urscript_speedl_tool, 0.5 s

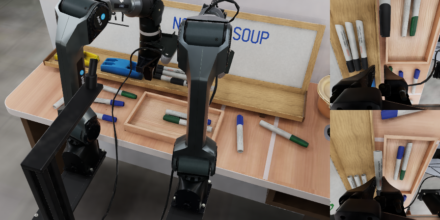R 82 670 837, -15 99 6, -32 0 -95, 16. L -45 681 896, -1 100 -2, -33 -2 -94, 24. Camera 765, 0 68 73, 100 0 0

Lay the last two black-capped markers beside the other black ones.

speedl(in_tool([-0.118, -0.060, 0.035, -0.01, 0.00, 0.00]), a=5) # right
rq_move(255) # right
speedl(in_tool([-0.088, 0.109, 0.004, -0.02, 0.00, 0.01]), a=5) # left
rq_move(178) # left
